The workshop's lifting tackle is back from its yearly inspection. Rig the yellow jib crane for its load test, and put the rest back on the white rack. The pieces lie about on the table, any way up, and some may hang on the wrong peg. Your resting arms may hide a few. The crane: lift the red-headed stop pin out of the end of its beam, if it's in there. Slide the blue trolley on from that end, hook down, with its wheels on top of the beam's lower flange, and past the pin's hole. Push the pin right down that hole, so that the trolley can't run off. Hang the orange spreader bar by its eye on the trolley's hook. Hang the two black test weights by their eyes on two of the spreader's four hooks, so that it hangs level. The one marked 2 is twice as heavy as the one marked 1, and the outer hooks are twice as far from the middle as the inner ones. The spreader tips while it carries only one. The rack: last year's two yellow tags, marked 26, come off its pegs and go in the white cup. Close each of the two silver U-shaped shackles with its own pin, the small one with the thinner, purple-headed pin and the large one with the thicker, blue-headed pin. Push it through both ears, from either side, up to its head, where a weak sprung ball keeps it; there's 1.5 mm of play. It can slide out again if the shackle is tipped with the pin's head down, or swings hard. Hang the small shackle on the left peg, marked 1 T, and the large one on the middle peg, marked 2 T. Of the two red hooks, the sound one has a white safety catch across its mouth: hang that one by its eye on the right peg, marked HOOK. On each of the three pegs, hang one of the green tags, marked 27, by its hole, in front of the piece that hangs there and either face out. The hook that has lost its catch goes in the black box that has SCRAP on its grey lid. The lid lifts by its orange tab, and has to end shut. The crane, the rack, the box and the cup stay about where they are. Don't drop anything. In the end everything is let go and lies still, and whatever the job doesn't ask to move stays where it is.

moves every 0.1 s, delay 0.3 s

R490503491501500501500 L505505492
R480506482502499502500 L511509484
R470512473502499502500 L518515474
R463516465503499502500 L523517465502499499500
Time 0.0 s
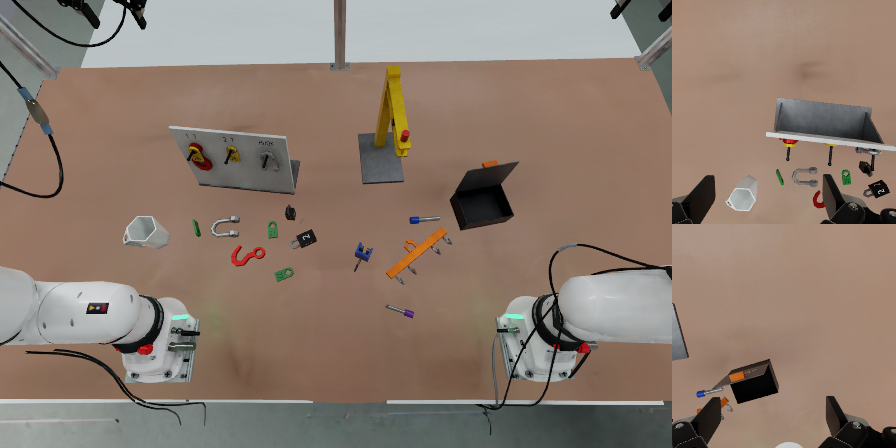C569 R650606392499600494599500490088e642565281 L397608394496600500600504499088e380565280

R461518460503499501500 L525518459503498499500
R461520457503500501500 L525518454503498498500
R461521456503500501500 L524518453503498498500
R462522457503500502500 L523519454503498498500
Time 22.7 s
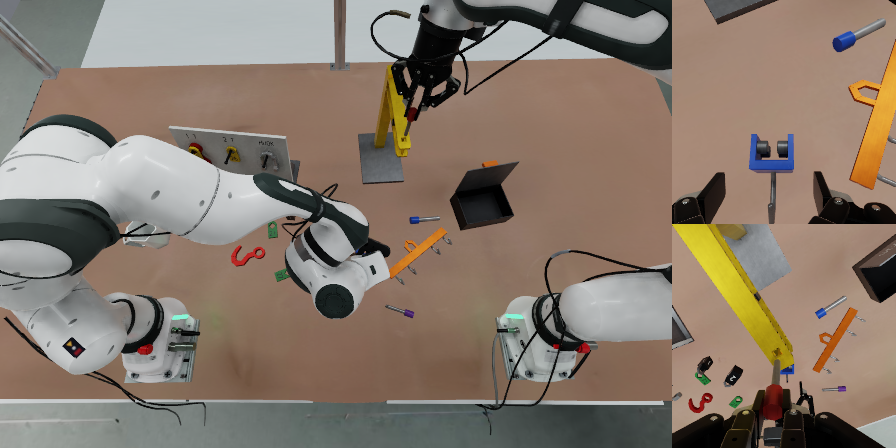C569 R543629357488596476589499455018e627566281 L520716305521587545590501456075e419581291

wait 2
L500498501
L501504504
L503510507501500499500
L504516510
L505520509
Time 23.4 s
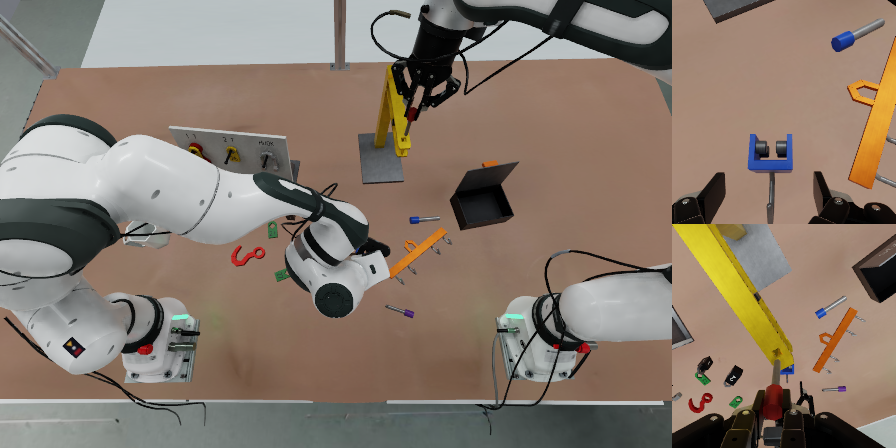C569 R543629357488596476589499455018e627566281 L520716305522587545589501455075e419581291

L507521507
L509517504
L510514503
L510512502
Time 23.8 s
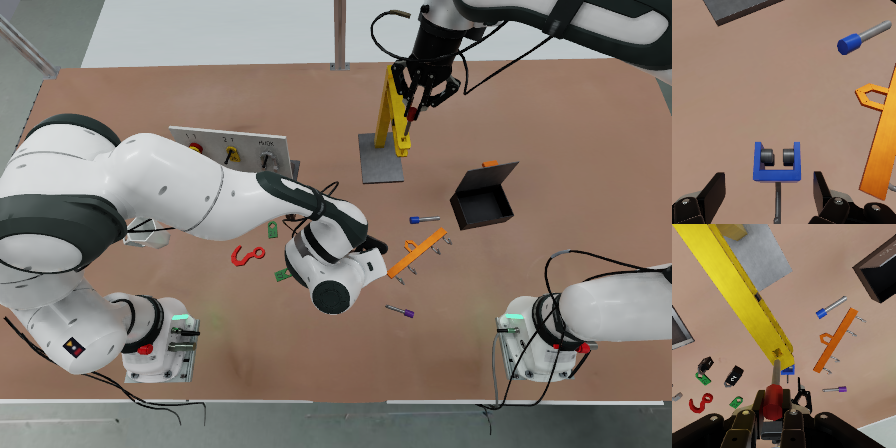C569 R543629357488596476589500455018e627566281 L520719308522586546589501455075e420583293

L510510502
L509509501
L509508501
L509508501
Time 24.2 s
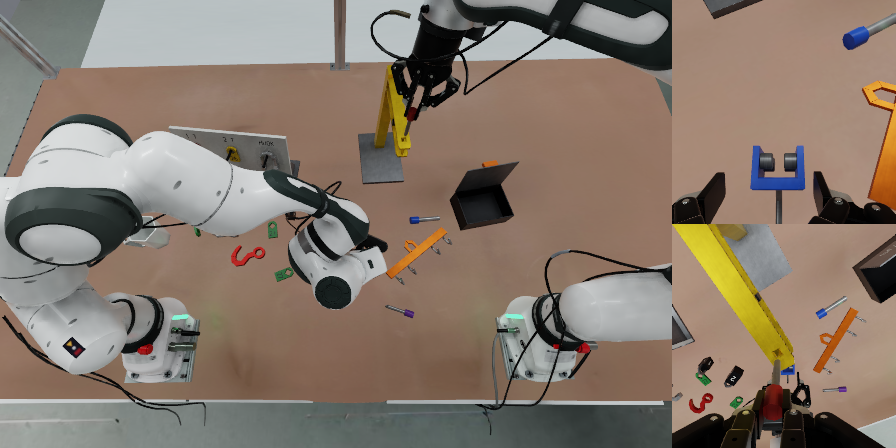C569 R543629357488596476589500455018e627566281 L520723310522586545589500455075e421585295

L508507501
L508506501
L507505500
L507504499
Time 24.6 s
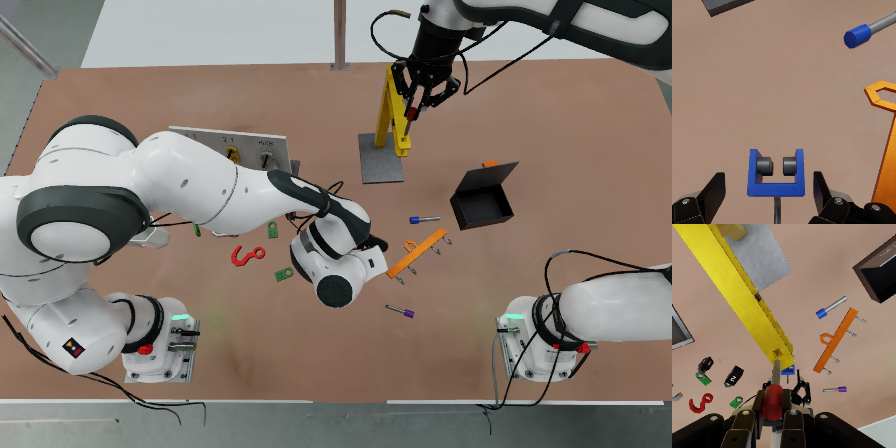C569 R543629357488596476589500455018e627566281 L521725310522586545589500455075e423587296

L507503499
L507502498
L507502498
L506502498
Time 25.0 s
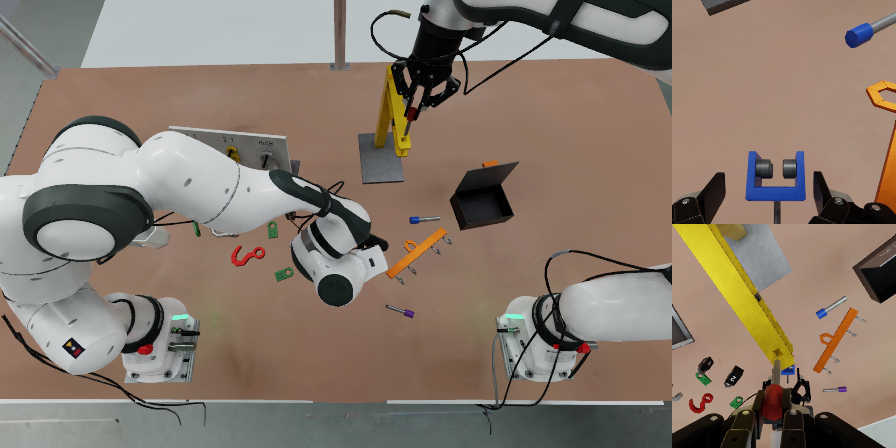C569 R543629357488596476589500455018e627566281 L521725311522587545589500455075e423587297

L506503499
L506503499
L506503499
L506502499
L506502499
L505502499
L504502499
L504502499
L503502499
L502501500
hold
